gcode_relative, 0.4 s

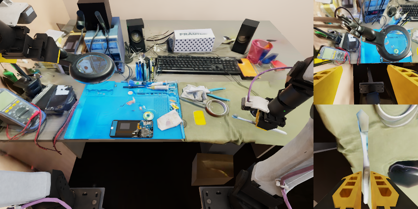R 241 -387 56, 4 14 -99, 93 -38 -2, 13. L 272 291 316, 46 0 -89, -2 -100 -1, 93. Camera -69 -14 560, 62 0 -78, -1 -100 0

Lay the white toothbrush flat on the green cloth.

T1 G91 G1 X-2.5 Y-2.3 Z-13.3 A0.3 B-0.2 C0.4 S0.0
